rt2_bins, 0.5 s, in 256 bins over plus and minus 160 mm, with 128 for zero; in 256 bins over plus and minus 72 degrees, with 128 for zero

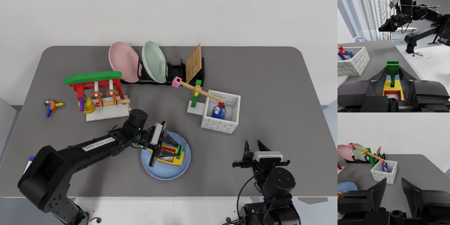R 229 -298 189, 94 3 -34, 2 -100 -1, 39. L 223 -49 131, -25 -93 -27, -97 26 1, 28. Camera -3 -9 880, 45 -1 -89, 0 -100 1

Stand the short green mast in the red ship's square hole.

0 128 128 128 128 128 128 136 128 128 127 128 128 128 255
